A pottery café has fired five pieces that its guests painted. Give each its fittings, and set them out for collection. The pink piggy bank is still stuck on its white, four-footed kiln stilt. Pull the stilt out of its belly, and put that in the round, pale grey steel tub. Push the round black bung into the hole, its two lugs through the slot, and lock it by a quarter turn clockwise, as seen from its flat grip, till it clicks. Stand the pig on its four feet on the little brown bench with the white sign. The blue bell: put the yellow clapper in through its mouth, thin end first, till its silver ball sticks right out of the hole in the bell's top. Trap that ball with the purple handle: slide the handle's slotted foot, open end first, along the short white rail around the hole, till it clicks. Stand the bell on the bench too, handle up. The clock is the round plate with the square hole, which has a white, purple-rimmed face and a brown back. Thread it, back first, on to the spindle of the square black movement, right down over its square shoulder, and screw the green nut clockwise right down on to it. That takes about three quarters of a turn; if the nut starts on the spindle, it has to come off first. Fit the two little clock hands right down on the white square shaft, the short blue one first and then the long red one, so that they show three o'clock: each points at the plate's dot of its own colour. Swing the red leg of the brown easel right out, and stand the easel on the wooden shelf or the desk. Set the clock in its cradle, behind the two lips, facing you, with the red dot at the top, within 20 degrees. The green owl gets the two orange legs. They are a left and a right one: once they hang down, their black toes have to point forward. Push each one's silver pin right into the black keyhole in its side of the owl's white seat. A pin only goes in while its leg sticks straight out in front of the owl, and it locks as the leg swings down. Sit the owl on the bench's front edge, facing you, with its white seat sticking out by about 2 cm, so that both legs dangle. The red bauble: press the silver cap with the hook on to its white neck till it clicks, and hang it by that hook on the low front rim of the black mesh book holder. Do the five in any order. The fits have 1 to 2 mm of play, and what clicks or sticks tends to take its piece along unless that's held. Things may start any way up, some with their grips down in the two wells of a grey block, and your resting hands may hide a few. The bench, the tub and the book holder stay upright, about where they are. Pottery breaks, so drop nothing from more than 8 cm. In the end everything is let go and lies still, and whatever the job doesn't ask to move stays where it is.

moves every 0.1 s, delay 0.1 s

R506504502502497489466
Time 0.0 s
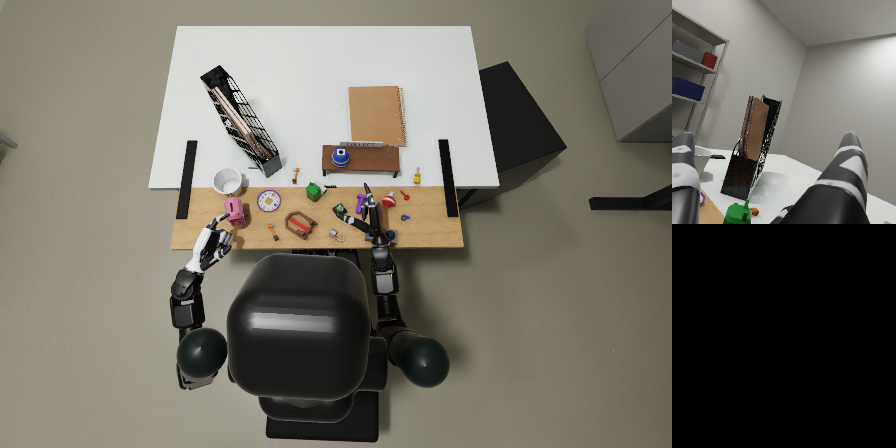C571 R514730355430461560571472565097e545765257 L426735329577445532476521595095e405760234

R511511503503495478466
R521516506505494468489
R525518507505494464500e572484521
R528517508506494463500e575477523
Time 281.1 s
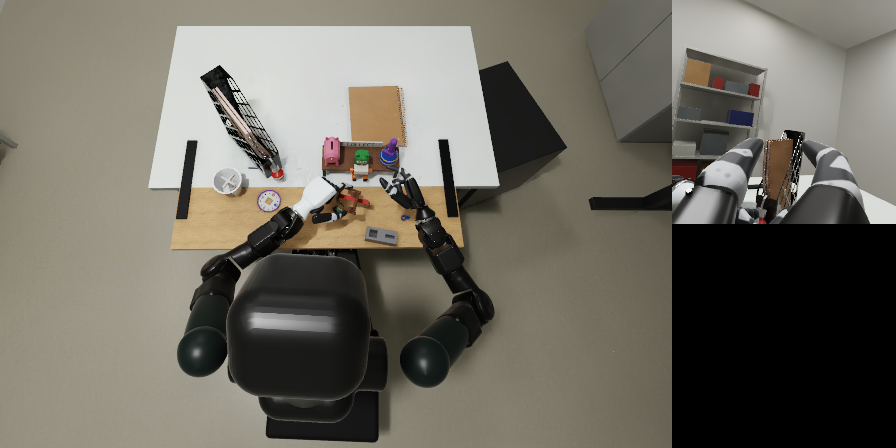C571 R534700358416462538547486587029e597740274 L514746358589545504527439575073e420746301

L525506502525508525490
L525505503525509525490
L524506503526509525490e518481521
L523505502526510525490e520482519
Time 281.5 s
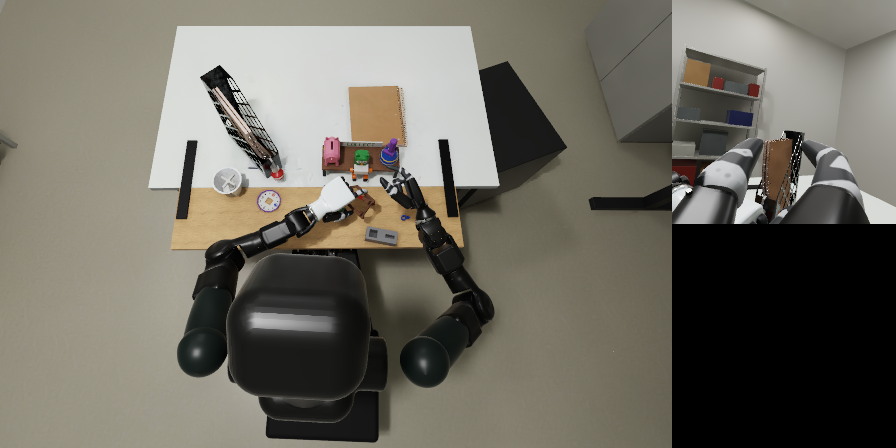C571 R534700358416462539547486587029e597740274 L522750359570569518557431545073e425738310

L523506500524510524490
L523506501525510524490
L522505502526510524490
L522504501526510525490
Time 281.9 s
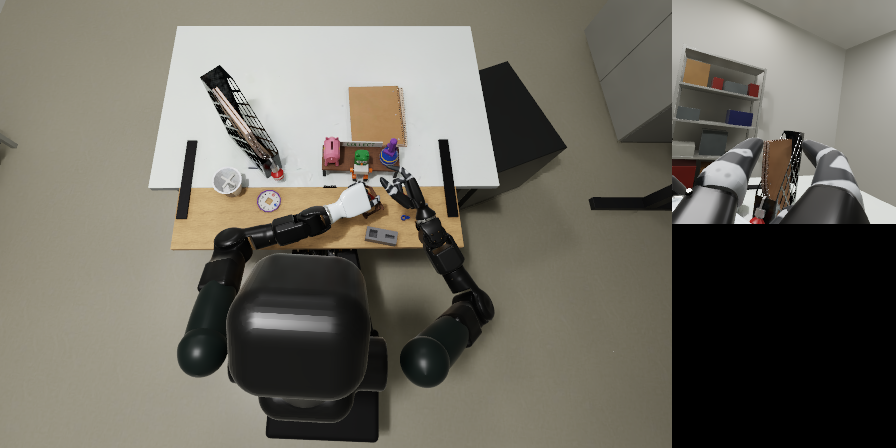C571 R534700358416462539547486587029e597740274 L529753359551578535579441516073e432732316

L521504501526510525490
L521503501527510524490
L519503501527510524490
L518504501526509524490
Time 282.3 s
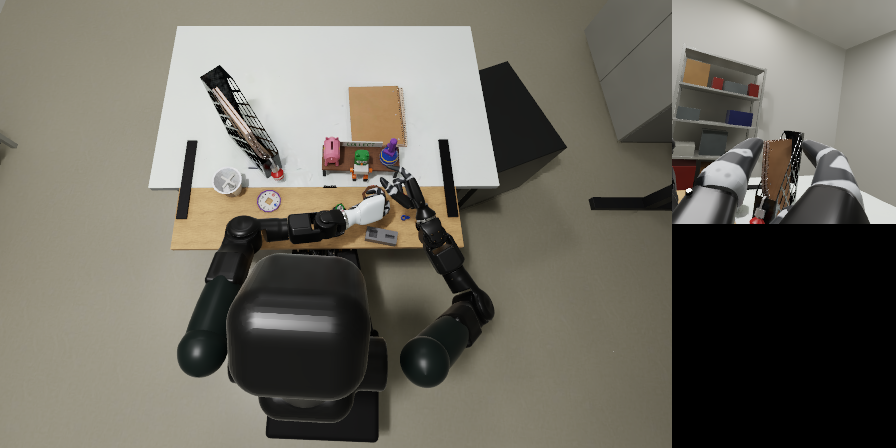C571 R534700358416461539547486587029e597740274 L537756360529572563596475484073e442722321

L516508501522507520490
L514512500518506516490
L508519498510504509490
L504524497502501503490
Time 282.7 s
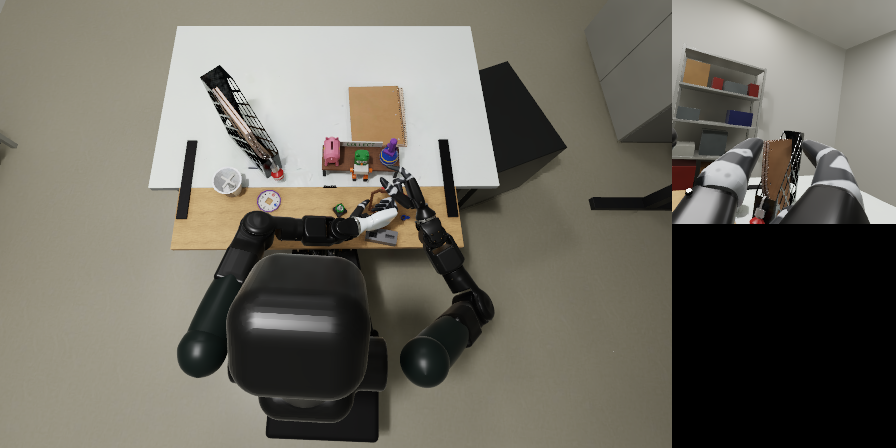C571 R534700358416461539547486587029e597740274 L541760360521560577597500474073e450718322

L501519498
L501513497
L502507498
L501506499
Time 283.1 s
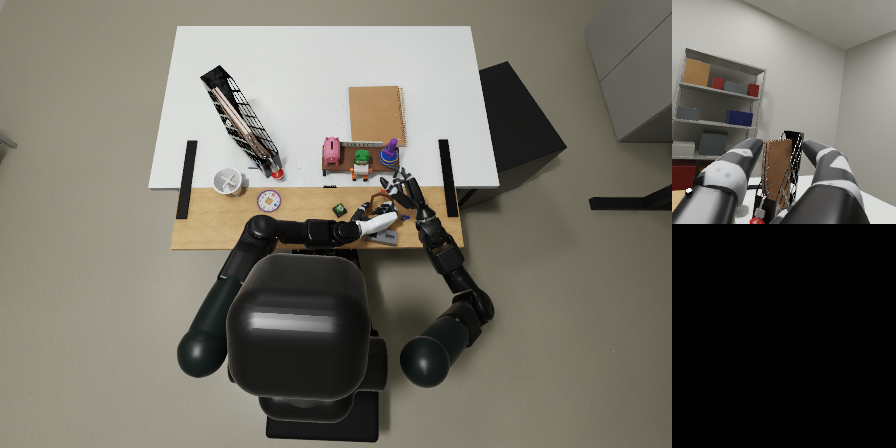C571 R534700358416461539547486587029e597740274 L541766360520560578596502474073e452721321

L501505499
L501503499
L501501499
L501501499
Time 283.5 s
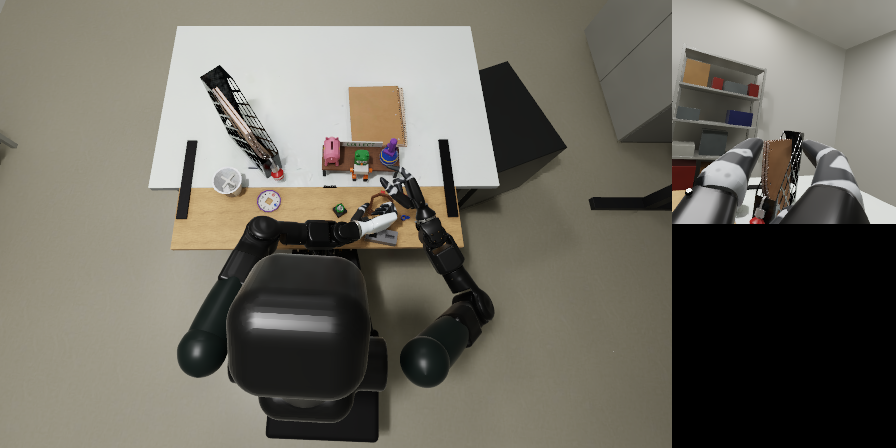C571 R534700358416461539547486587029e597739275 L541767360520560578597502474073e453721320

hold
R495500509503496489515 L501501499501501500529
R491500519506493477515 L501500499501501500529
R491500523510491470508 L500501499500500500519
R491500521512490467500 L500500500500500500505
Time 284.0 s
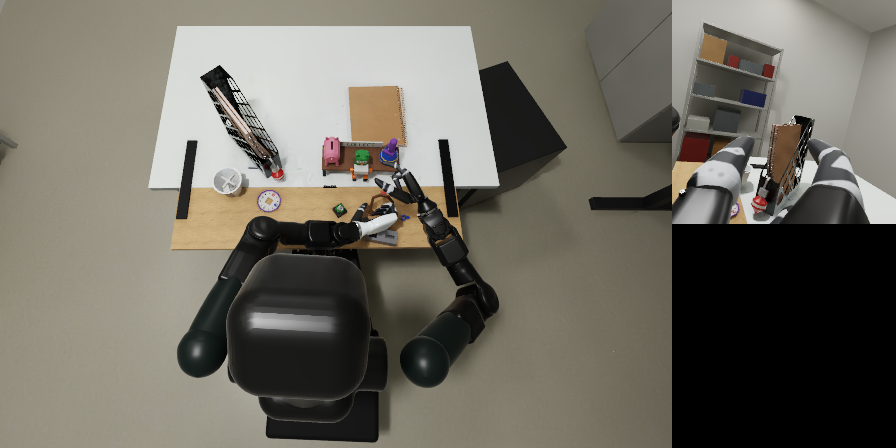C571 R530703362406482528533470590042e599732282 L541767360520559578596502473089e453722320

R490505518512490466500
R490505516512490467500
R487509513512489468500 L498480498
R484511511512488468500e487470532 L496460495500499500500
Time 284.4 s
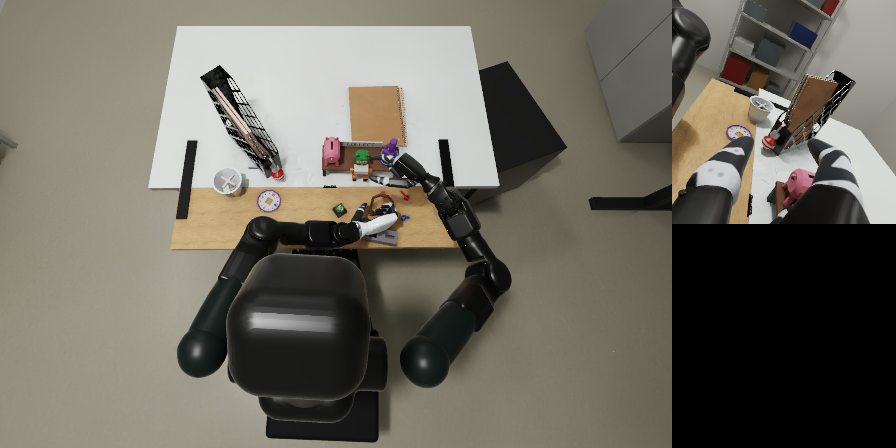C571 R526710367404521515503452588042e601719293 L541767359520560578596503473089e452721320

R483515508511488468500e484473530 L495465474
R481518505511488469500 L492481455502500500500
R479523500511487469500 L491500438
R479523498511487469500 L491507433498503501500e501504498
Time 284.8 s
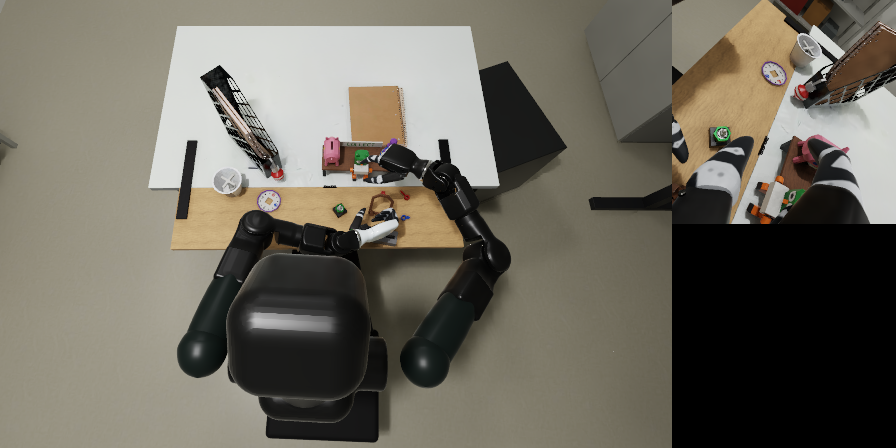C571 R521723369426567507461449577042e596708305 L538756345519558580597503475089e449718322

R479527496511488468500 L486506438498502501500e502501499
R478531494511488468500 L483502444
R477535491510487469500 L477496466500502499500
R475539488510487469500 L472495484
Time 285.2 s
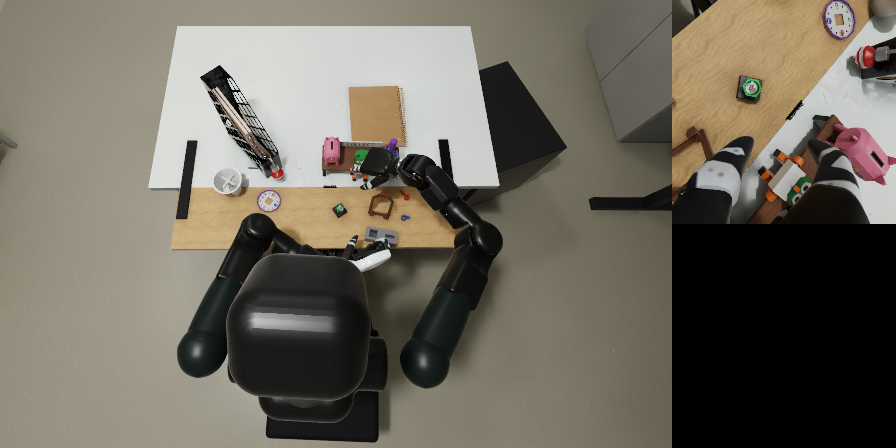C571 R517739368465593509429467563042e587702312 L532757324521559578596502473089e448720322

R475542485509488470500 L475497505e481486509
R473544481508487471500 L483499515e487482509
R476541481506489476500 L493498512
R477537480505491482500 L496498507
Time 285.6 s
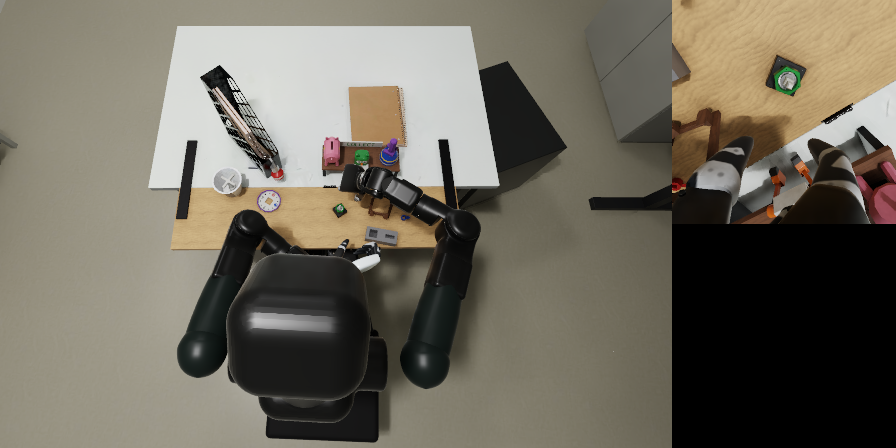C571 R512755365501599516414493551042e577702318 L525756325521559578596502473089e443718323

R483528484503494488500 L498500503
R487521485501496493500e482503504 L498500502
R494512491500498496500e491499503 L498500502
R497502497 L498500501
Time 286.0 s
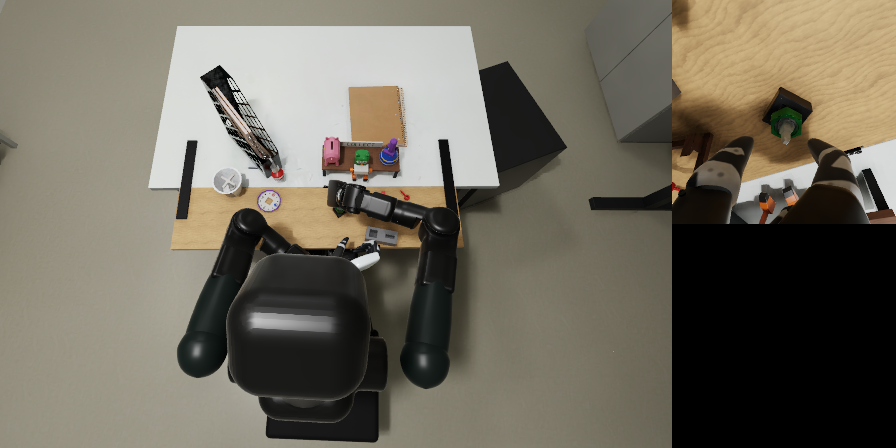C571 R507765359516596521410506544042e567704321 L525756326521559578596502473089e443717324

R498498500
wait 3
R500506500
R500511501
R500513501
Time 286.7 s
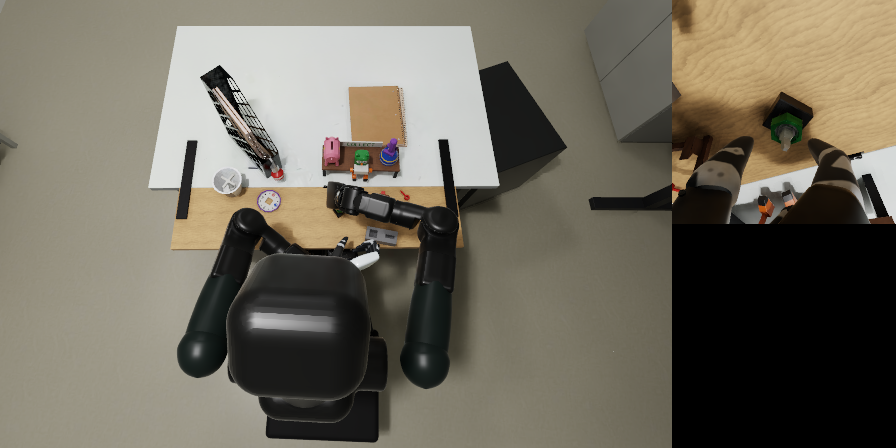C571 R506766360516596522410506543042e567704321 L525756326520559578596503473089e443717324

R501513500
R500510499
R500509499
R501509499
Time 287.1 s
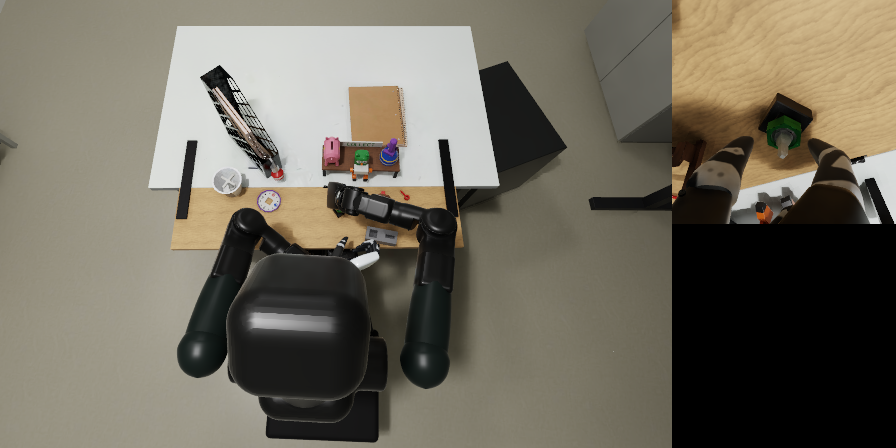C571 R506769360516596522410505544042e566706320 L525756327520559578596503473089e443717324

R501510499
R501509499
R500509499
R500506499
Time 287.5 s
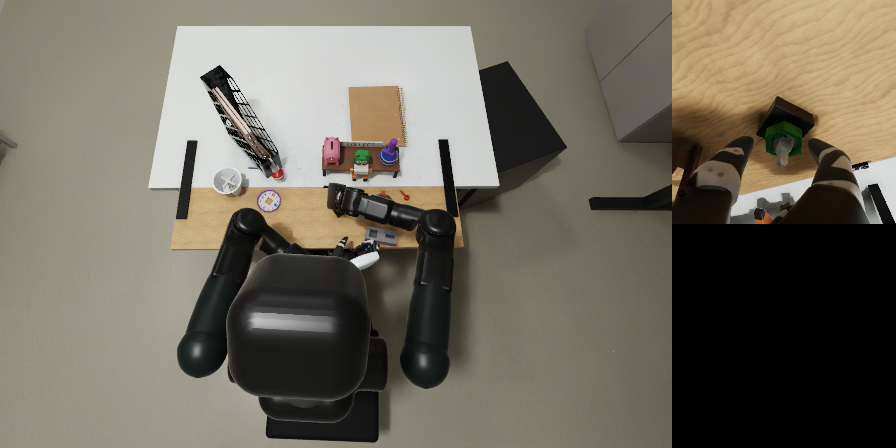C571 R507771361516596522410505544042e566707320 L525756327520559578596503473089e443717324

R500504498
R500503498
R500503499
R500502499
R500502499
R500502499
hold
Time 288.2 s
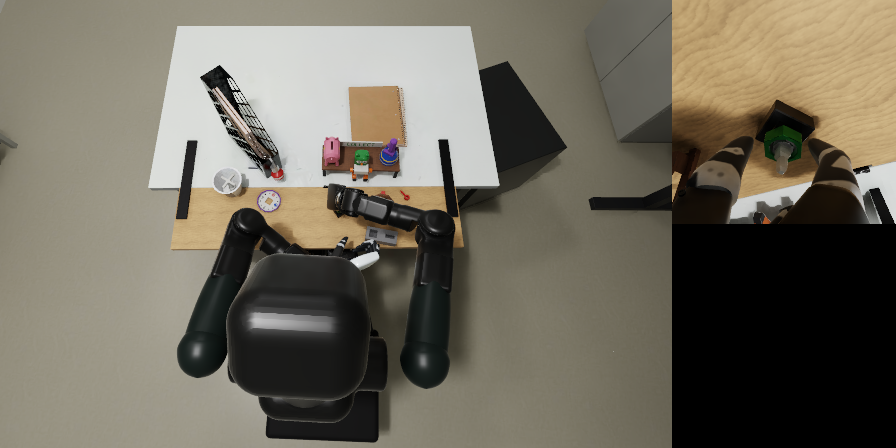C571 R507772361516596521410505544042e566708320 L525756327520559578596503473089e443717324

hold
hold
hold
R500500500500500501460
R500500500500500501460
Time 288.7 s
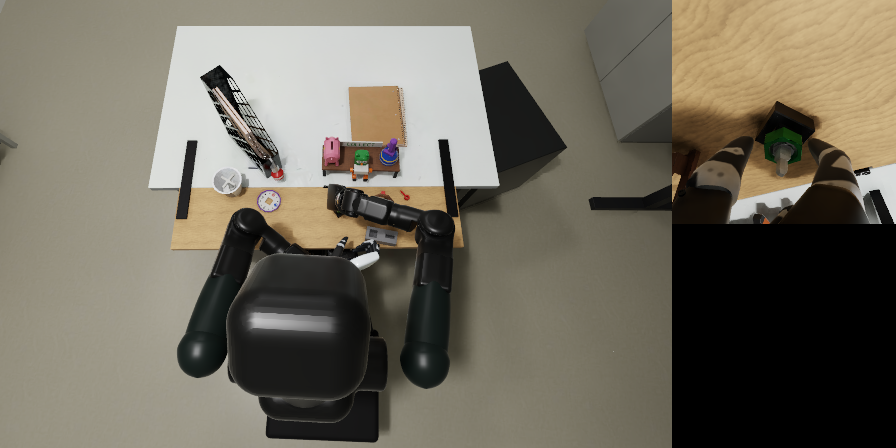C571 R506772360516596521410505544027e566708320 L525756327520559578596503473089e443717324

R501500500500500500479
R501500500500500500479
R500500500500500500479
hold
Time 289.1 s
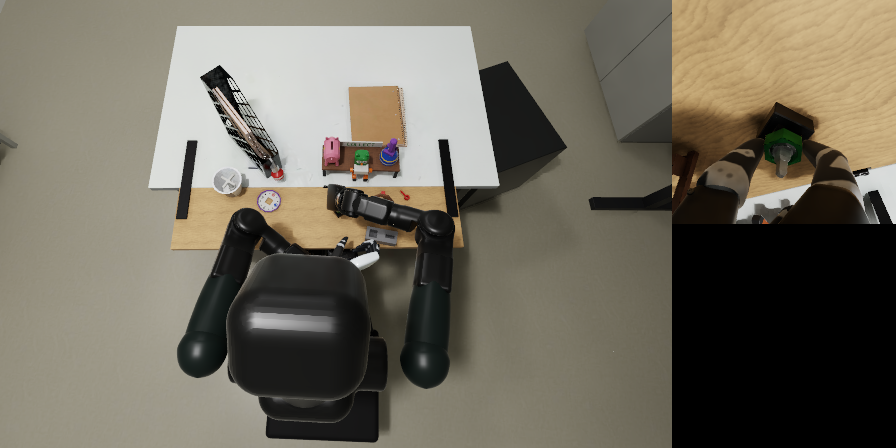C571 R506772360516596521410505544027e566708320 L525756327520559578596503473089e442717324

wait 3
R502479498499501503490 L481492497494497495463
R503457495498501506490 L462484494489495490463
R503460487495504519490 L445480497482491484486
R502471483493507530490 L436480500478489481500
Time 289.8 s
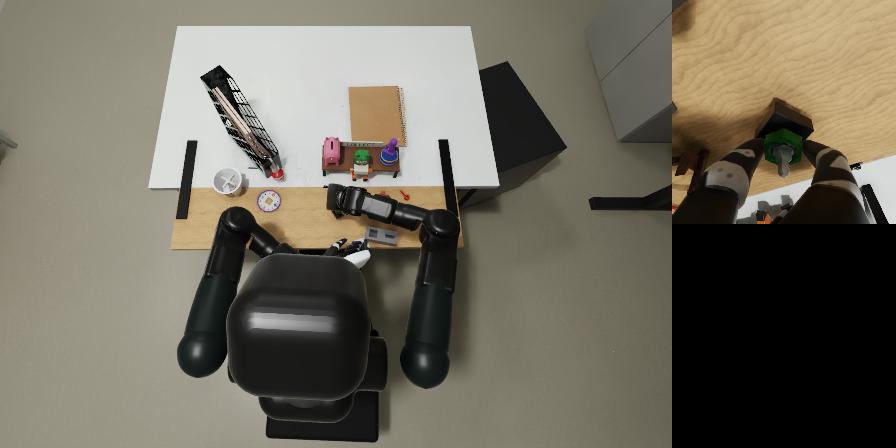C571 R503761357502598518410494544027e572708318 L514750325524567570597487479056e428716323

R505484479491511533490 L434481504475488479500
R506492479490513532490 L435483506474487478500e408505460
R502490484491514532490 L440485511475486478500e416507451
R500490488491516531490 L443490512474485478500
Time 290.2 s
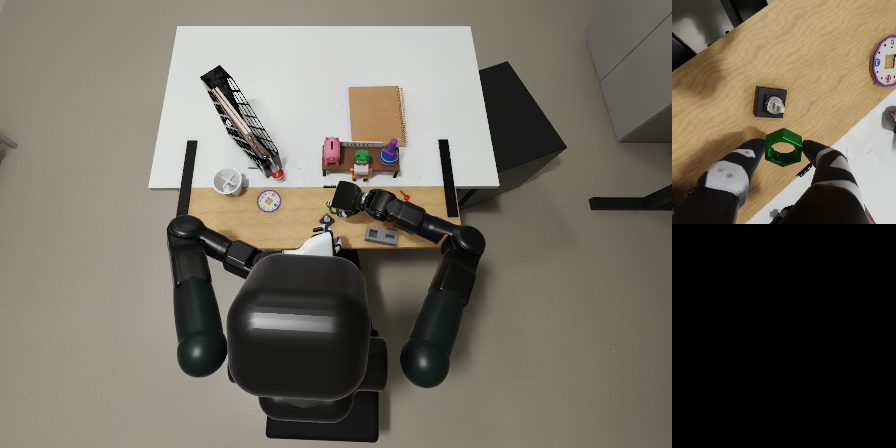C571 R501752351462592513426461555027e585714309 L495743325537579549591459499056e401716316

R498492493492517530490 L450494515474484478500
R495494495493517529490 L455495518475485479500e454501453
R495500497494516523490 L463498520476486479500e466509456
R495503499495514519490e489543469 L467502521475486479500
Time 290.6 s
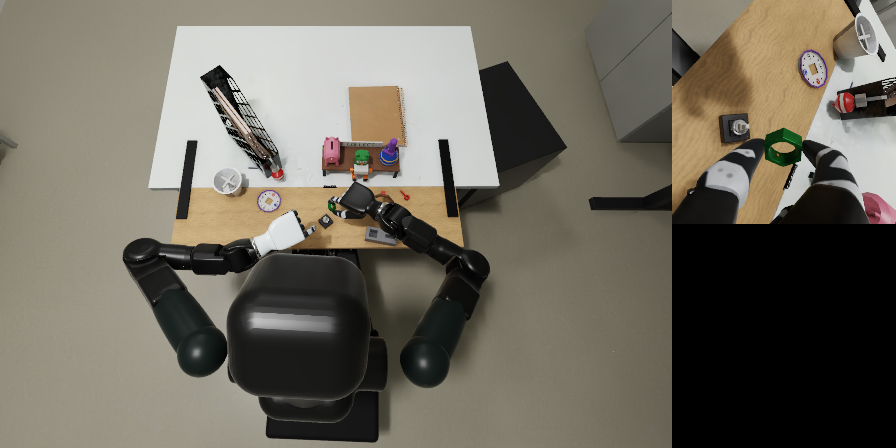C571 R499745352432570523462440570027e590727297 L479739330556579524572439534056e380716301

R492505499497510514490e484537476 L476506521474486478500
R489511499496508510490 L483506524475487478500e498524476
R491509497497504505490 L492509526475488478500e508534481
R495503498 L498512526474487476500
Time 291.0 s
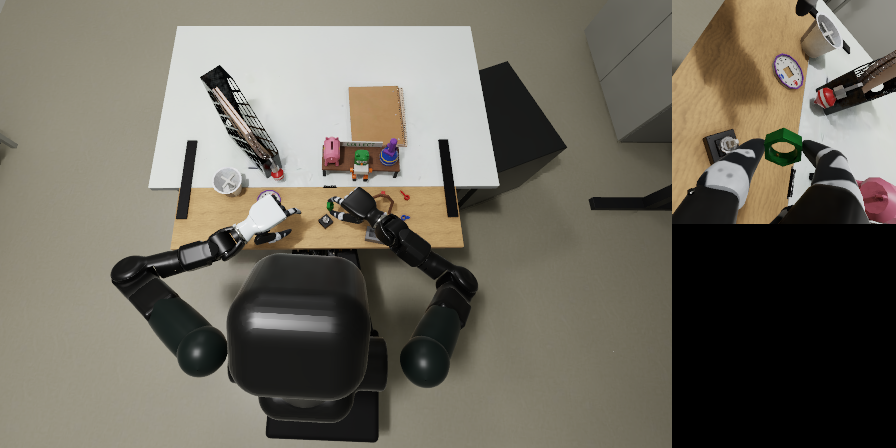C571 R497747352424558530483437576027e586739289 L471740341577563506541444572056e376722291

R498499500e492509495 L507517528475487477500
R500498502e492509495 L513519530476488478500
R497501498 L524516527481491482500
R497502497 L530514523487494487500e541534508
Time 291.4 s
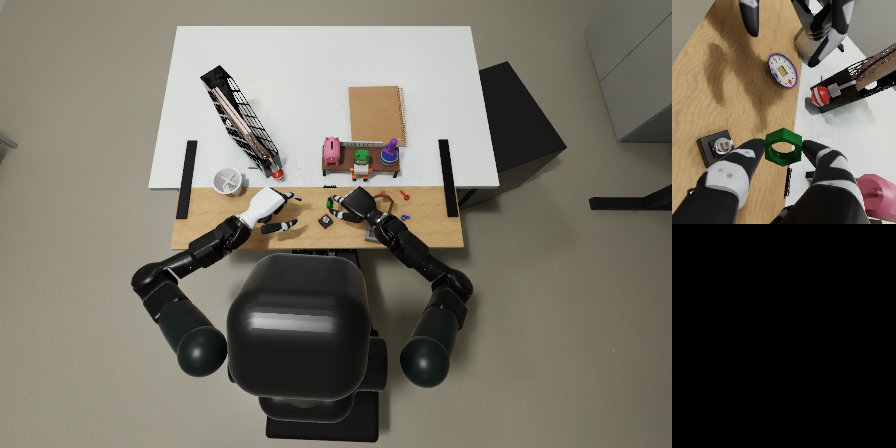C571 R497746353425557532484436575027e584741288 L474746350590543501516463591056e383732290

L530505511494498492500e534527505
Re493508495 L526499502498500496500
Re493508495 L515498498
R498502499 L506498499
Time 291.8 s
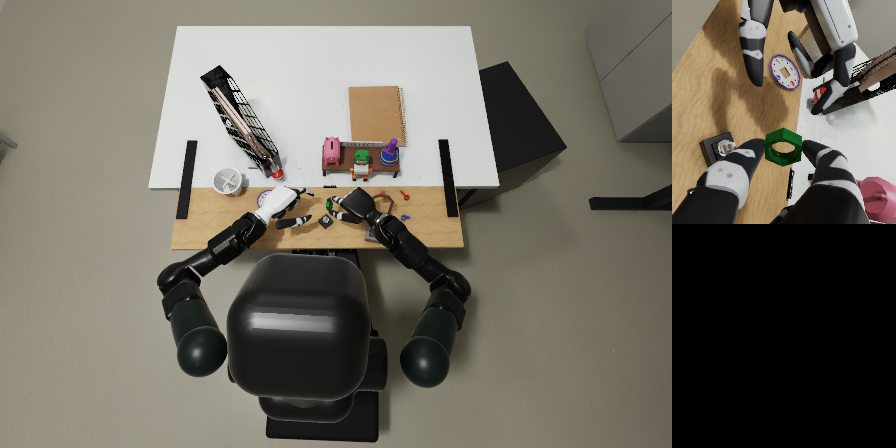C571 R497746353424557532485437576027e583743287 L483749354594535501510470595056e393741292

L502499500
L502499500
L502499500
hold
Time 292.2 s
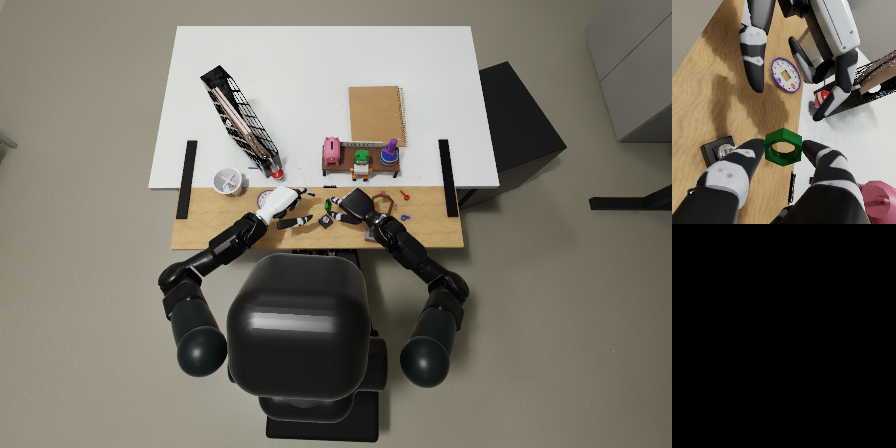C571 R496747352424557531484437576027e582743287 L483749354594535501510470595056e394741292

hold
hold
hold
L506499500
L511499500500499501500
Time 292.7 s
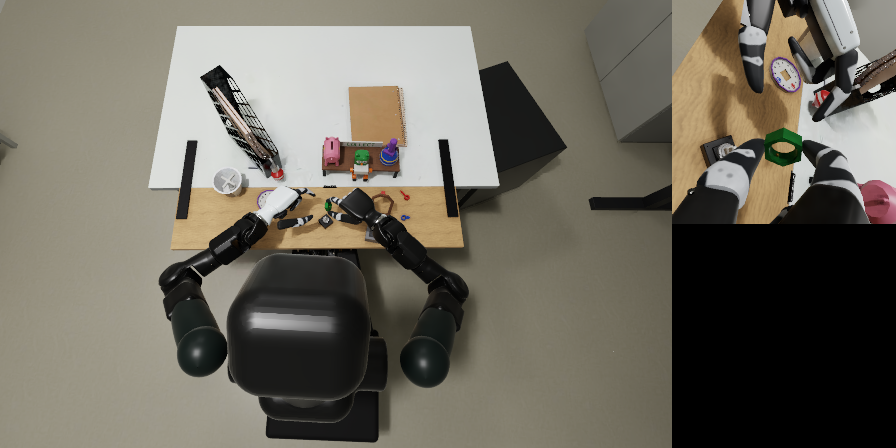C571 R496746352424557531484437576027e582744286 L484749354594535501510470595056e394741292

L514498499
L513498498e515511499
L508499499e514512496
L507498499
